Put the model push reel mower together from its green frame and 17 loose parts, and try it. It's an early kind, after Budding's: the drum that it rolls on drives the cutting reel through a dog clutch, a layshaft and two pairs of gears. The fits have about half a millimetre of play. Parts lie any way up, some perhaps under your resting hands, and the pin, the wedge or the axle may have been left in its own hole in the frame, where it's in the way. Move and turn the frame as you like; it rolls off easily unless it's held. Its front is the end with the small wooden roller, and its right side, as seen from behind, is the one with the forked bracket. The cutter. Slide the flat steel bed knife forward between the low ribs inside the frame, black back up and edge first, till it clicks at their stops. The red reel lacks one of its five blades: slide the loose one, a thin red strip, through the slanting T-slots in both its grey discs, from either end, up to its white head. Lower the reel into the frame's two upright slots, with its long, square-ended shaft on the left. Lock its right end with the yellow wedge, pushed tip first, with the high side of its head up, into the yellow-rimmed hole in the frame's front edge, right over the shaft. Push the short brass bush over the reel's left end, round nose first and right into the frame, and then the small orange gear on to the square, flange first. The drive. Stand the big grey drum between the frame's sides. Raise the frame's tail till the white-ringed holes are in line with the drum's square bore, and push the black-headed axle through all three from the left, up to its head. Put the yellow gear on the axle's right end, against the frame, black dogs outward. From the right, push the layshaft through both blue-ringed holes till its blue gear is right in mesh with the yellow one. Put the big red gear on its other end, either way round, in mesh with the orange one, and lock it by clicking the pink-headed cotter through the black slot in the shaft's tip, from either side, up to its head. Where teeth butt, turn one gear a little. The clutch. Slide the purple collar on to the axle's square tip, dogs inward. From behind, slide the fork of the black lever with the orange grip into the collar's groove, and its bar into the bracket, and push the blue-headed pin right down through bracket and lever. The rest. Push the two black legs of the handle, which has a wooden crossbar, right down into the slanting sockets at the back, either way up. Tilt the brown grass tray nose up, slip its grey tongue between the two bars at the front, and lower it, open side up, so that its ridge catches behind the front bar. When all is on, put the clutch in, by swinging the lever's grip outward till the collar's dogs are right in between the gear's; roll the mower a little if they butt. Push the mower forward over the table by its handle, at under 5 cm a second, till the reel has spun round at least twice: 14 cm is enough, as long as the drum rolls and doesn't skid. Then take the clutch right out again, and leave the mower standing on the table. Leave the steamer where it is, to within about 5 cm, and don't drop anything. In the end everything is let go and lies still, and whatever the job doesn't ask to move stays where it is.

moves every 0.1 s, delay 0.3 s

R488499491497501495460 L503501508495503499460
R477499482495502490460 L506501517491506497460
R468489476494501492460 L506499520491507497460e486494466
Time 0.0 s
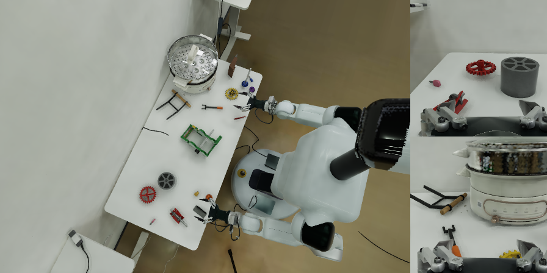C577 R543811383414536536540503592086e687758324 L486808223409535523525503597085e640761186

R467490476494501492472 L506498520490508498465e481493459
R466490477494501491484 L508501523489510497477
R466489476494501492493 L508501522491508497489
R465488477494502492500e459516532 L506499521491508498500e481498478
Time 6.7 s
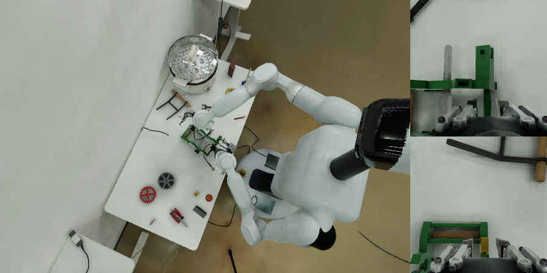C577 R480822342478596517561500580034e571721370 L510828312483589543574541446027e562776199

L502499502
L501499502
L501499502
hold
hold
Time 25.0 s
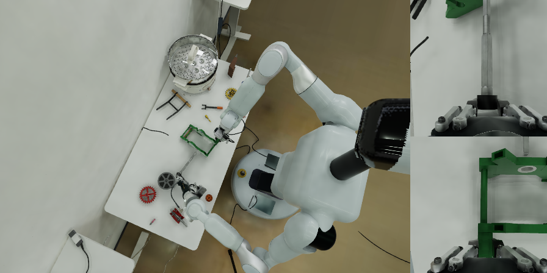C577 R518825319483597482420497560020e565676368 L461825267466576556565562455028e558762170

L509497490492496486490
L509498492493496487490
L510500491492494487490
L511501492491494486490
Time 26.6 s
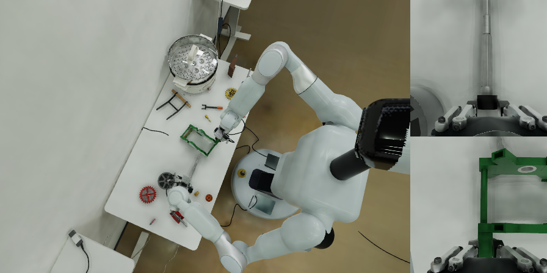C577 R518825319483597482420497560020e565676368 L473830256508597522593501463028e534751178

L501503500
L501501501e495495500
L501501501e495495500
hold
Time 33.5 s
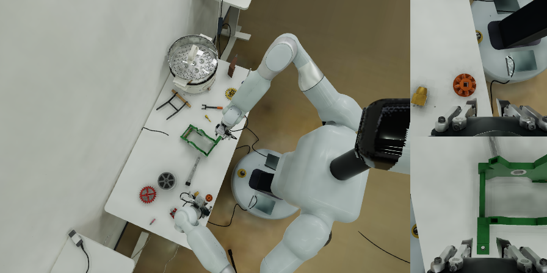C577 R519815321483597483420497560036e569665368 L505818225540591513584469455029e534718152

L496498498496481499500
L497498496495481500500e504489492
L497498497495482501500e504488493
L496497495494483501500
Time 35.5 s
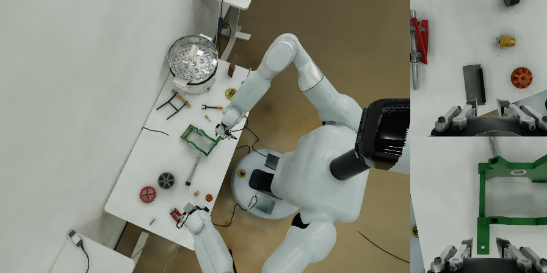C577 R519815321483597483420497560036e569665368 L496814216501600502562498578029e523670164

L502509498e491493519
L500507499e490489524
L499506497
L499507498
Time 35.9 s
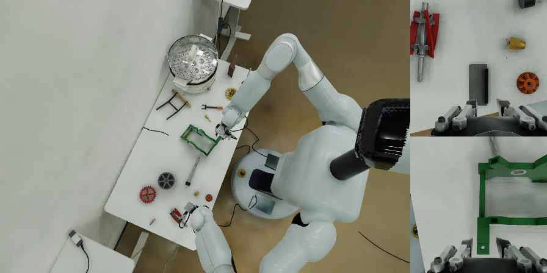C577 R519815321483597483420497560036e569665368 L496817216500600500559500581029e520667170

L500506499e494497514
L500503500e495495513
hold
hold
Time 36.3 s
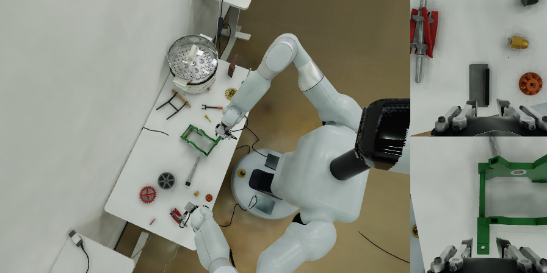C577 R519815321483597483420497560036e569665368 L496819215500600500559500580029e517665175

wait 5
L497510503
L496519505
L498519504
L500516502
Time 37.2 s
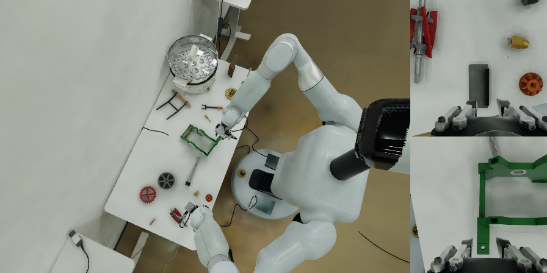C577 R519815321483597483420497560036e569665368 L495820215499600500559501581029e516666179

L500514502e492507514
L501513501e493505515
L501510499
L502508498
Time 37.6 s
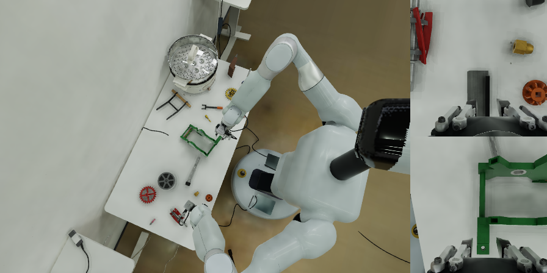C577 R519815321483597483420497560036e569665368 L494828217499600500559500581029e512670183

L501507499
L501507500
L501508501
L501508501
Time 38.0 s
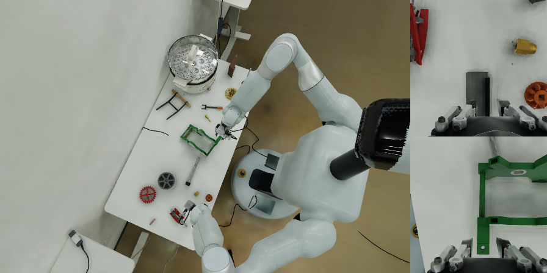C577 R519815321483597483420497560036e569665368 L494831216500600500559501581029e511672186

L501505501
hold
hold
hold
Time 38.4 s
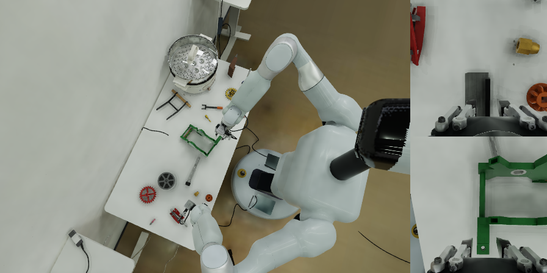C577 R519815321483597483420497560036e569665368 L494833216500600500559501581029e510674186

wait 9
L501501500500501499472
L501501500500501499471
L502501499500500499483
L502501500500500500495
L501501500500500500495
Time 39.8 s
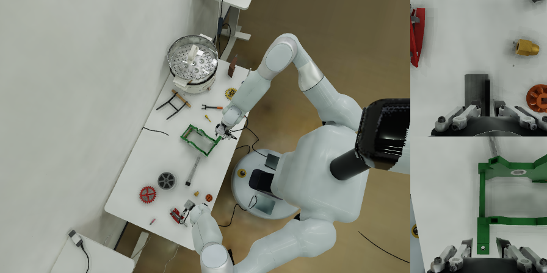C577 R519815321483597483420497560036e569665368 L494833217500600500560500580006e510674186

L501501500500500500495
hold
hold
hold
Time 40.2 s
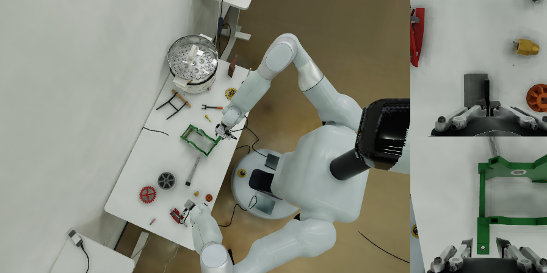C577 R519815321483597483420497560036e571666370 L494833217500600500560500580006e510674186

hold
R502499503494499505500
R504498506488499509500
R509500514486501509500
R508500513485500510500
R510501513485500510500
R509502513486501509500e538525531
R508503514486501509500e537528528
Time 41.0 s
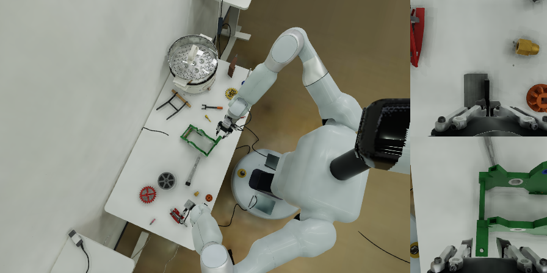C577 R520813322468586460418496557036e582671381 L494833217500600500560500580006e510674186

R506503513485501510500
R503507510492502506500
R501512507
R498508499
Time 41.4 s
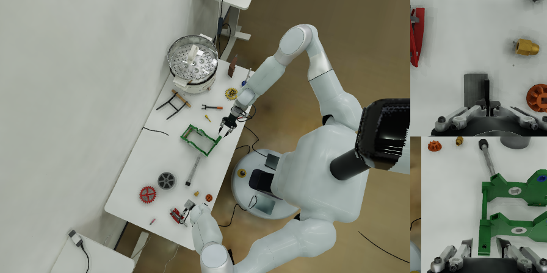C577 R523813325457571444418496557036e592678389 L494833217500600500560500580006e510674186

R496506497
R496506497
R496506497
R497504499
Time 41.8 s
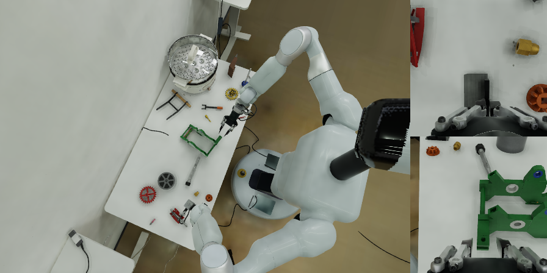C577 R522816325457571444419496558036e593683390 L494833217500600500560500580006e510674186

hold
hold
hold
hold
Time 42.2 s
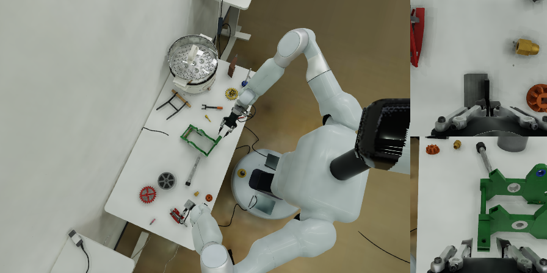C577 R522817325457571444419496558036e592684390 L494833217500600500560500580006e510673186

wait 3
L501487502501503499495
L501473504501506499495
L500464515502512499495
L501464524503517499495
L501472530503517499495
L501480533503515499495e500481526
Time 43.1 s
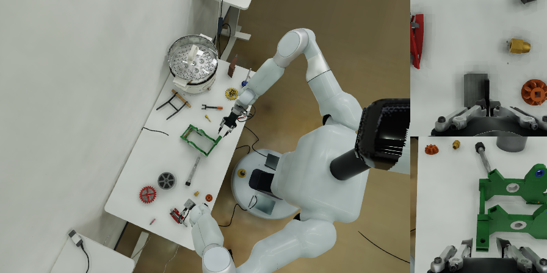C577 R522817325456571444419496558036e592684390 L495823220502600501570498572006e512667188

L501488526502511500495e499484527
L500491525502512501495
L503492529502514499495
L502493528502511499495
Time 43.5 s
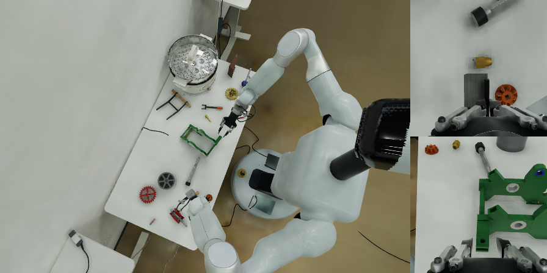C577 R521817325456571444419496558036e592684390 L495816232503600504583495556006e512660194

L500494528502511500495e499493526
L501494531503514500495e499492530
L500494526502512500495
L499494526502511500495
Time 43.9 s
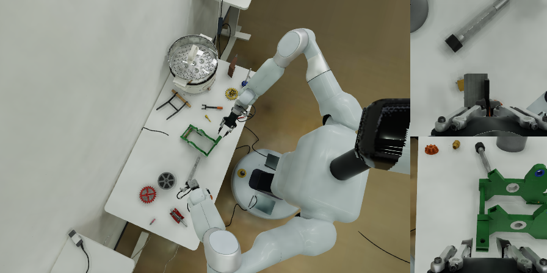C577 R521817325456571444419496558036e592684390 L496814242505600507590493542006e512658202

L500494532503514501495
L500495528503511501495
L501495528502511500495
L500495532503514500495e500500519
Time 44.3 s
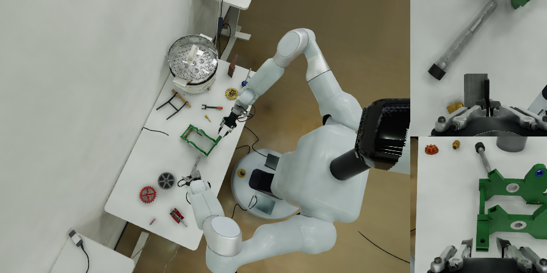C577 R521817325456571444419496558036e592684390 L497811256506599510597492522006e512656212

L500495529503511501495
L499495527502511501495
L501494532503514500495
L500494529503511501495e497506504
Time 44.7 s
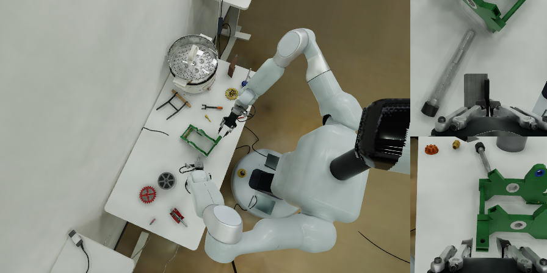C577 R521817325456571444419496558036e592684390 L497810267507599512600492505006e512656218

L499495528503511501495e496509500
L501495533504513500495
L500495529503511501495
L500495528503511502495
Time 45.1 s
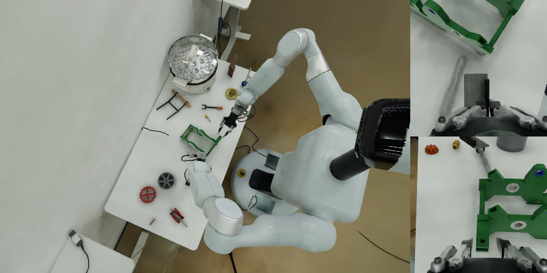C577 R521817325456571444419496558036e592684390 L498808277509599514599493488006e511657222

L500495532503513501495e495512503
L500495528503511501495e494514497
L500495530504510501495
L501495531503512501495
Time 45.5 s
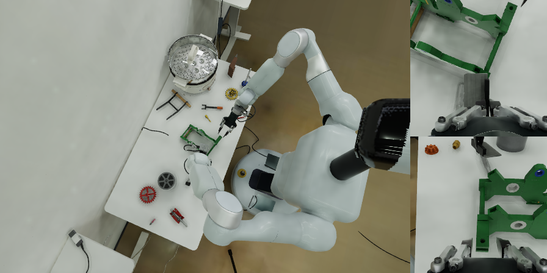C577 R521817325456571444419496558036e592684390 L499807290510598516595495469006e511660227

L500495529503511501495e496513504
L498496523503509501495e493516496
L499498520503507501495
L500498519502506501495
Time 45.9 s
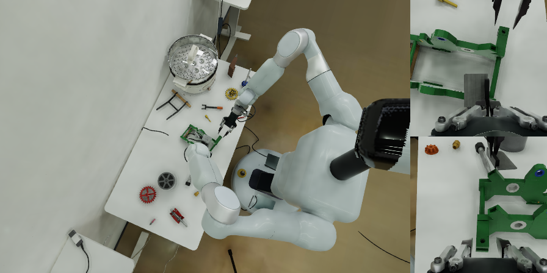C577 R521817325456571444419496558036e592684390 L499805302511598519588499453006e510664229

L500498515501505501495e496512500
L498498509501503501495e494514492
L500501507501501499495
L499503505500501500495
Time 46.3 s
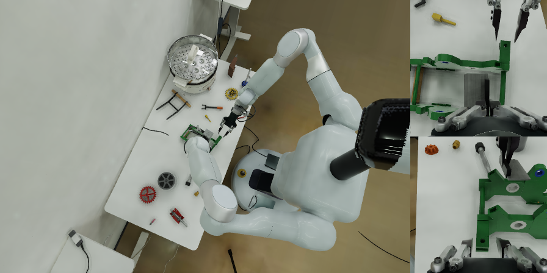C577 R521817325456571444419496558036e592684390 L499805309512597521583502445006e508669230

L498504506500502501495
L499504506e496513496
L499504506501502500495e495516493
L500504505
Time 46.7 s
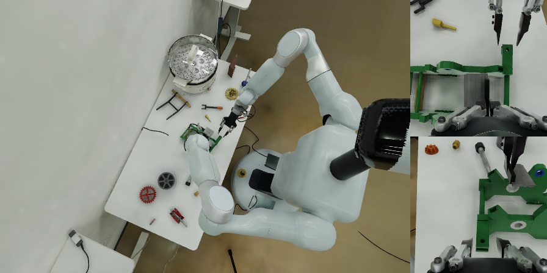C577 R521817325456571444419496558036e592684390 L499806311512597521582502443006e507673229

L498501503
L498499501
hold
hold
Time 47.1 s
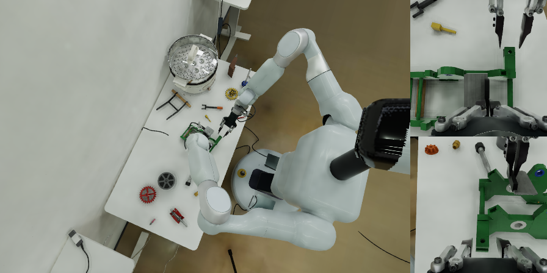C577 R521817325456571444419496558036e592684390 L499808313513597522581502442006e506676229

hold
R496504493500501499500
R493508488501502498500
R495509487
R496508489
R496509493
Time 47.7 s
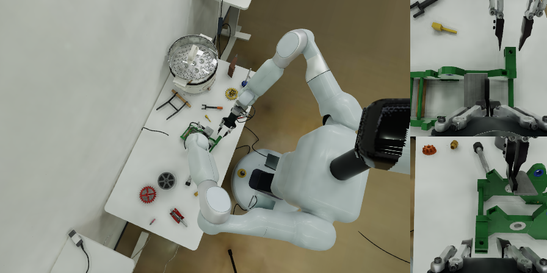C577 R520819323456571446420497560036e590685389 L499808313513597521581502442006e506677229

R497508494
R498507495
R498505497
R498505497
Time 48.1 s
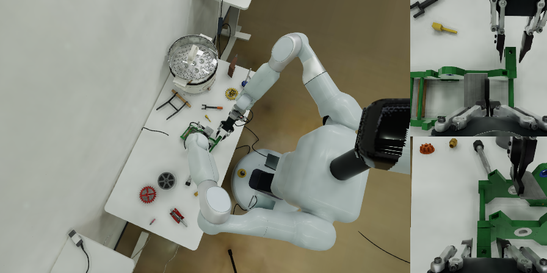C577 R518822320456572445420497560036e586687387 L499807313513597521581502442006e506677229

R497505496
R497506496
R498503498
R500501499
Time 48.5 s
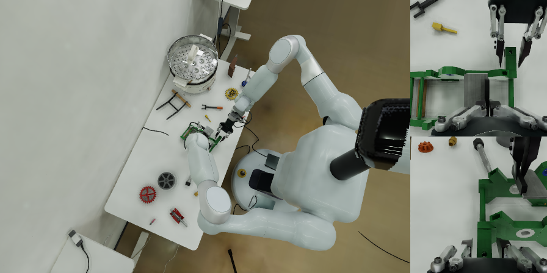C577 R517824318457572445420497560036e584689386 L499807313513597521581502442006e506677229

hold
hold
R501500500500501500464
R501500500500501500464
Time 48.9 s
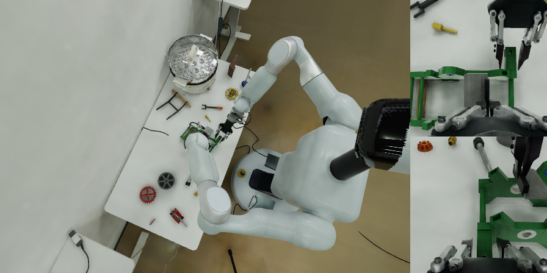C577 R516824318457572446420497560036e583690386 L499807313513597521581502442006e506677229

R501500499500500499476
R501500500500500499481
R501501500500500500481
R500501500500500500481
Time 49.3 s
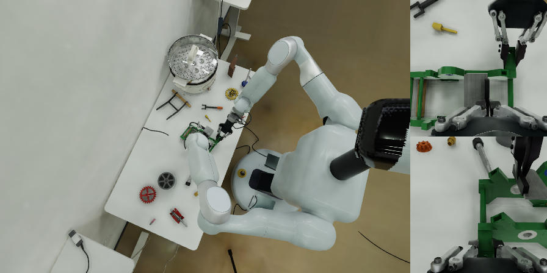C577 R516824318456572446420497560020e583690386 L499807313513597521581502442006e506677229

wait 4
L499507499
L499513498501501499495
L500516498
L499516497e496520493
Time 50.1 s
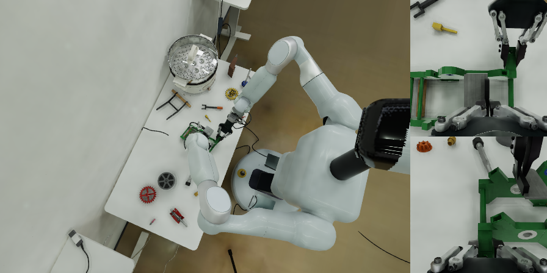C577 R516824318457572446420497560020e583690386 L499808313513597522581503441006e506678229

L499514498e496521492
L502512499
L501514500
L499516500
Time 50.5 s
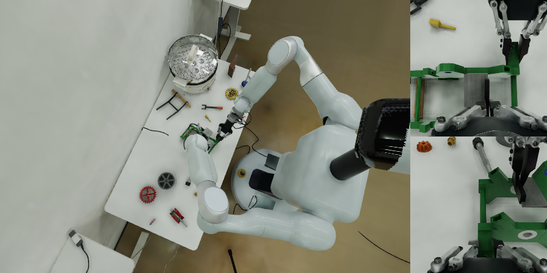C577 R516824318457572446420497560020e583690386 L498814313513597522580503440006e505683228

L500519499e498521498
L500520499e498523496
L502518499498499500495
L501516499496500502495
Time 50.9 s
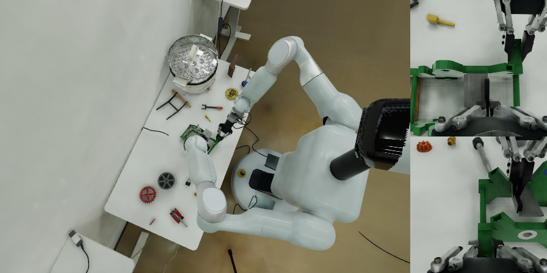C577 R516824318457572446420497560020e583690386 L498819313513597522580503440006e504688229

L501515500493500505495
L500515499491499507495e504510519
L500512501491500507495e505510522
L499511502491500506495
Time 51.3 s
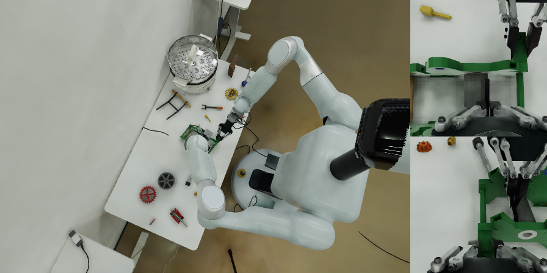C577 R516824318456572446420497560020e583690386 L498826313508599515580503441006e505694233

L499506502494500504495
L498505501496500503495
L495506499496499503495
L498506501497500502495
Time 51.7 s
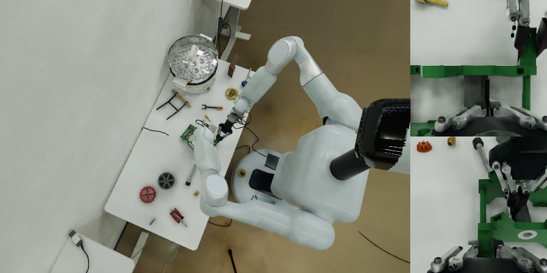C577 R516824318456572446420497560020e583690386 L498829315501600506580503440006e507696241

L497506501
L495506501
L496505501
L499503500e499507497
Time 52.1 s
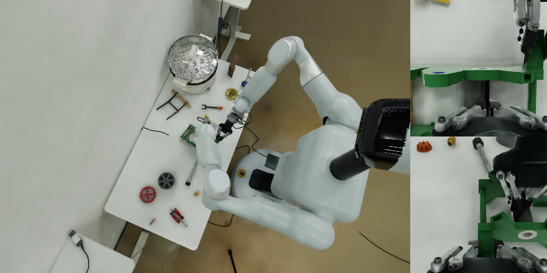C577 R516824318456572446420497560020e583690386 L496830315498600502580503440006e508697245

L500502499e499506496
L502502499
L500502498
L500502497
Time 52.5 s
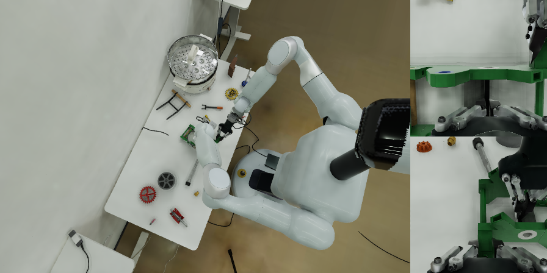C577 R516824318456572446420497560020e583690386 L495831316498600502580503440006e509699245

L500501497
hold
hold
hold
hold
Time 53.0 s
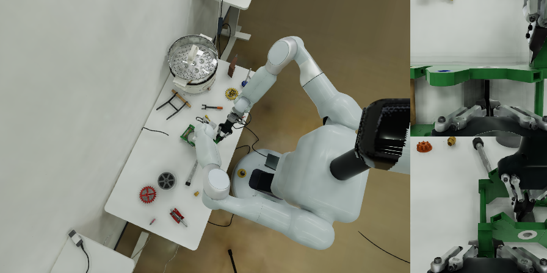C577 R516824318456572446420497560020e583690386 L495831315498600502580503440006e509699245

hold
L499500502
L497500503500499499495
L495499505
L494499506
L494500506
L493500506
L495500504e500507499
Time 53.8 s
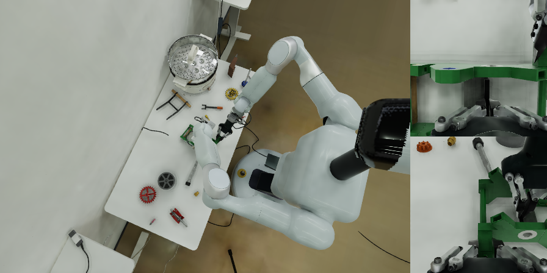C577 R516824318456572446420497560020e583690386 L494831316499600501581502441006e509700246

L495500504e500508498
L496501504
L495500504
L497500503
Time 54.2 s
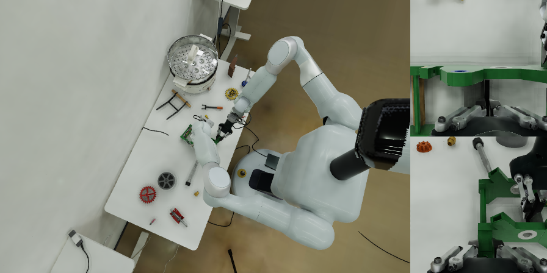C577 R516824317456572446420497560020e583690386 L492831318499600501581502441006e509701247

L498500501
hold
hold
L497500503
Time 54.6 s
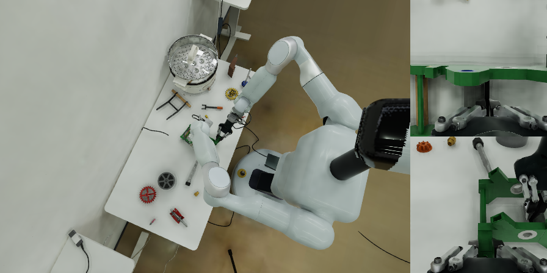C577 R516824317456572446420497560020e583690386 L491831319499600501581502441006e510703247

L495500504
L494499504
L494499504
L493499505
L493499505e500508499
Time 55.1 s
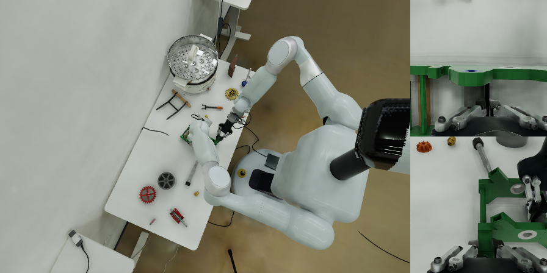C577 R516824317456572446420497560020e583690386 L490832320499600501581501441006e510703248

L493499505e500509498
L494499505
L493500505
L492500505
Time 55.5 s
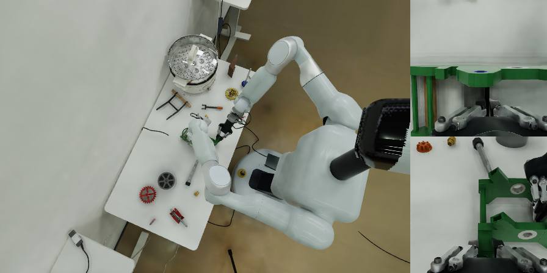C577 R516824317456572446420497560020e583690386 L488832321499600501580501441006e511706249

L495499503
L498499501
hold
hold
